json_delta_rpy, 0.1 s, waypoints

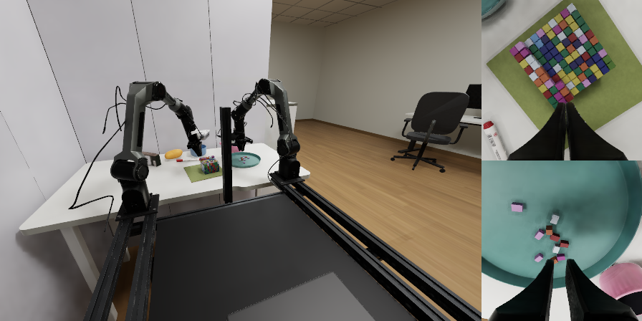R 356 -225 75, 15 -15 -98, 83 55 4, 11. L 302 38 99, -10 -23 -97, -88 47 -3, 0. Camera -613 165 442, 85 -34 -39, -37 -93 0

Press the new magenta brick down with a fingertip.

{"right": {"position": {"x": 2.4, "y": -20.7, "z": -17.1}, "rotation": {"roll": 3.6, "pitch": 4.6, "yaw": -7.2}, "grip": 0.10}, "left": {"position": {"x": -2.5, "y": -3.7, "z": -1.6}, "rotation": {"roll": -0.2, "pitch": 0.3, "yaw": -0.5}}}
